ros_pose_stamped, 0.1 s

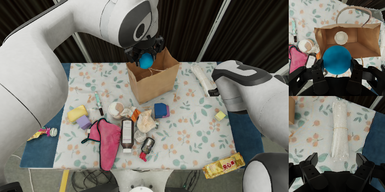R 574 -350 112, 39 19 -90, 44 -90 0, 79. L 565 -3 347, 0 -4 -100, 43 -90 3, 50. Camera 192 -31 887, 39 4 -92, 5 -100 -2
right_pose: {position: {x: 0.5739, y: -0.3505, z: 0.1115}, orientation: {x: -0.951, y: -0.218, z: -0.215, w: 0.051}}
right_gripper: {position: 0.0788}
left_pose: {position: {x: 0.5652, y: -0.0033, z: 0.3467}, orientation: {x: 0.975, y: 0.219, z: -0.004, w: 0.018}}
left_gripper: {position: 0.0500}

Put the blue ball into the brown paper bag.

right_pose: {position: {x: 0.5876, y: -0.3571, z: 0.0941}, orientation: {x: -0.945, y: -0.217, z: -0.239, w: 0.055}}
right_gripper: {position: 0.0785}
left_pose: {position: {x: 0.5928, y: -0.0108, z: 0.3476}, orientation: {x: 0.969, y: 0.248, z: 0.000, w: 0.001}}
left_gripper: {position: 0.0501}
